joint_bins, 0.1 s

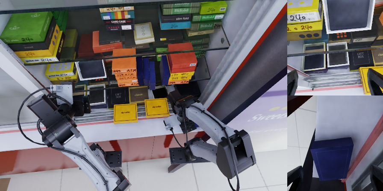R joints 23 65 39 -65 15 -83, 157 -212 68, 10 -25 -96, 96 28 2, 91. L joints 41 40 67 -66 34 26, 194 277 314, 85 1 -53, 0 -100 -2, 97. Camera -147 15 896, 50 -2 -87, -5 -100 -1

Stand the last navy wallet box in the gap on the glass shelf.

127 128 128 128 128 127 239 128 128 128 128 128 128 255
